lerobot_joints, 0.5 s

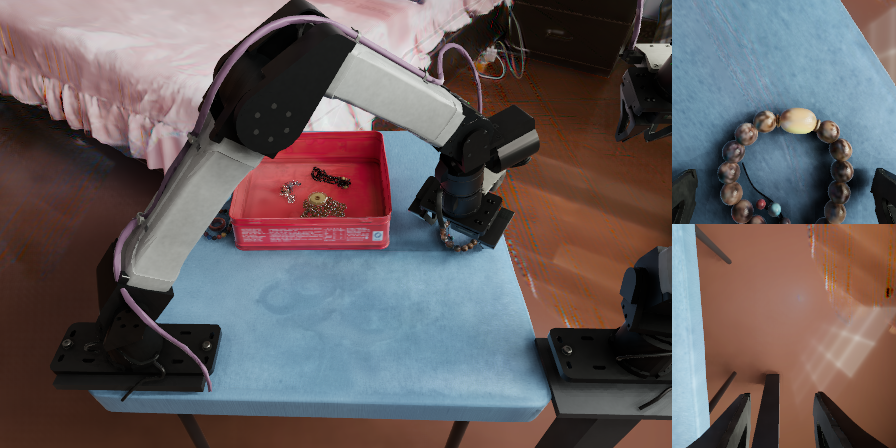R joints -10 67 63 -66 -3 -10, 243 -345 193, 32 0 -95, -1 -100 0, 33. L joints -66 132 97 -38 -10 -29, 233 -133 16, 27 -19 -94, -58 -82 -1, 89. Camera -314 47 557, 72 3 -70, 2 -100 -1
{"right_j1.pos": -10.3, "right_j2.pos": 67.4, "right_j3.pos": 62.6, "right_j4.pos": -66.5, "right_j5.pos": -3.4, "right_j6.pos": -9.7, "right_grip.pos": 36, "left_j1.pos": -65.7, "left_j2.pos": 131.6, "left_j3.pos": 96.7, "left_j4.pos": -38.2, "left_j5.pos": -9.8, "left_j6.pos": -29.1, "left_grip.pos": 99}

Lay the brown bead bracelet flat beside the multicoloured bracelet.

{"right_j1.pos": -10.3, "right_j2.pos": 67.4, "right_j3.pos": 62.6, "right_j4.pos": -66.5, "right_j5.pos": -3.4, "right_j6.pos": -9.7, "right_grip.pos": 36, "left_j1.pos": -65.7, "left_j2.pos": 131.7, "left_j3.pos": 96.4, "left_j4.pos": -37.5, "left_j5.pos": -9.8, "left_j6.pos": -29.1, "left_grip.pos": 96}
